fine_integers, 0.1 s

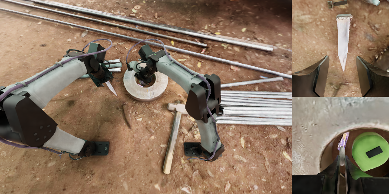R 387 24 39, -3 50 -86, 95 -26 -18, 8. L 379 252 75, 29 22 -93, 60 -80 0, 51. Camera 93 1 612, 33 1 -94, 1 -100 0
38691,2432,3906,-21629,-15650,-3930,806,37852,25210,7478,-28272,-9345,-5266,5122

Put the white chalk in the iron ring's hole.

38801,2797,3206,-21427,-15294,-3997,0,37681,25397,6239,-28150,-9340,-4881,5198
